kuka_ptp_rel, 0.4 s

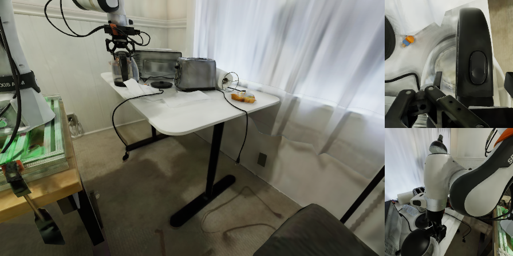R joints 27 8 13 -134 7 151 -37, 414 366 159, 4 18 -98, -95 30 2, 80. Camera 117 -644 273, 56 67 -49, 78 -62 5

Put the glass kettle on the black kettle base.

PTP_REL {A1 0.23, A2 1.78, A3 -0.16, A4 0.26, A5 -0.38, A6 1.44, A7 0.29}
GRIP(75.4)
